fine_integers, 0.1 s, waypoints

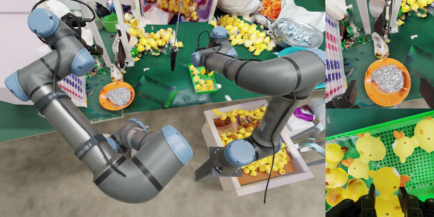R 570 -242 78, 0 0 -100, 100 -7 0, 34. L 376 370 418, 48 1 -88, 2 -100 0, 88. Camera -189 39 1001, 46 1 -89, 1 -100 0
56958,-24247,7793,-22942,-21398,0,3352,37612,37006,41843,-30418,-244,-7707,8759

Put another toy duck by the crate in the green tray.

57259,-24168,5507,-23033,-21307,11,0,37612,37006,41841,-30419,-245,-7706,8760
